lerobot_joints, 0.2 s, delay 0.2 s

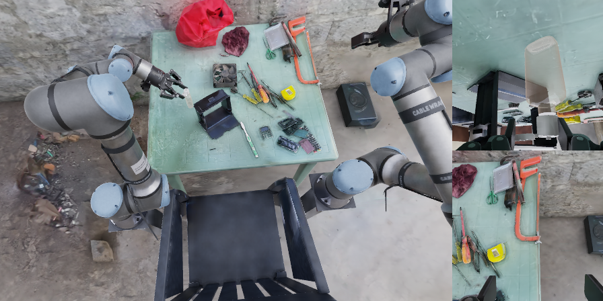R joints -72 -54 -111 -76 83 16, 381 -483 425, 50 3 -87, 1 -100 -3, 88. L joints -82 -109 -109 -84 43 -50, 480 167 116, -25 -77 -59, 95 -32 1, 46. Camera -224 21 1094, 38 -2 -92, -9 -100 -2
{"right_j1.pos": -71.9, "right_j2.pos": -54.0, "right_j3.pos": -110.8, "right_j4.pos": -76.3, "right_j5.pos": 82.6, "right_j6.pos": 15.9, "right_grip.pos": 100, "left_j1.pos": -82.0, "left_j2.pos": -108.5, "left_j3.pos": -108.8, "left_j4.pos": -83.6, "left_j5.pos": 43.5, "left_j6.pos": -49.7, "left_grip.pos": 52}

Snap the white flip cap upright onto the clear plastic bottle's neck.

{"right_j1.pos": -71.9, "right_j2.pos": -54.0, "right_j3.pos": -110.8, "right_j4.pos": -76.3, "right_j5.pos": 82.6, "right_j6.pos": 15.9, "right_grip.pos": 100, "left_j1.pos": -82.0, "left_j2.pos": -109.6, "left_j3.pos": -109.6, "left_j4.pos": -81.9, "left_j5.pos": 43.6, "left_j6.pos": -49.7, "left_grip.pos": 6}
